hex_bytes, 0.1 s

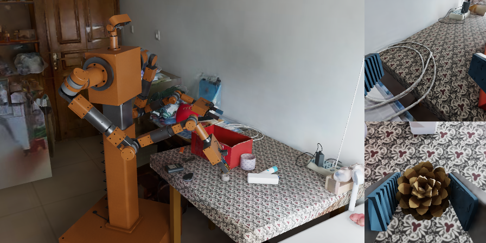R 207 810 1574, 55 83 -7, -13 0 -99, 44. L 224 732 2122, 87 37 -31, -34 2 -94, 88. Camera 873, 0 34 94, 100 0 0

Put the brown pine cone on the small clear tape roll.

7E78038138008008009F7800800800800800800000
